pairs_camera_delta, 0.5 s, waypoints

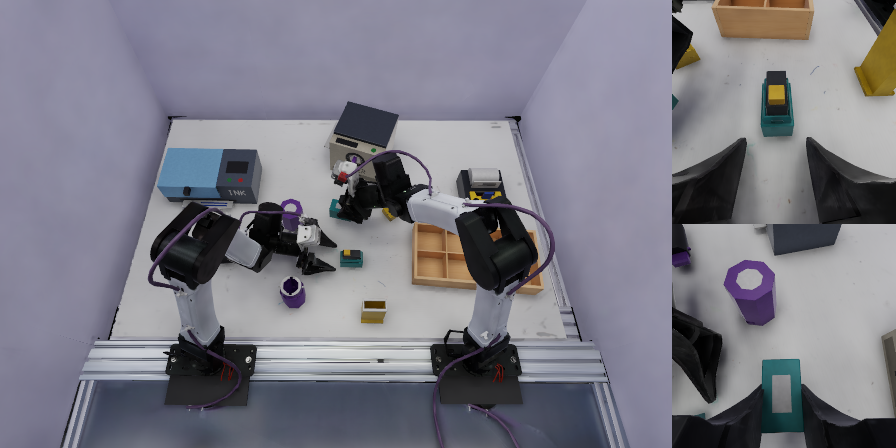R 16 -42 1023, -81 3 58, 28 -86 43, 35. L -10 81 1007, 98 14 16, -5 88 -47, 61. Camera 957, -1 -47 -88

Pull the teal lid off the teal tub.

R: position x=+3 y=+4 z=+11 rotation rx=-1.5 ry=+0.9 rz=+1.0 grip=-35 | L: position x=+0 y=-1 z=+0 rotation rx=+0.4 ry=+0.1 rz=+0.0 grip=+1
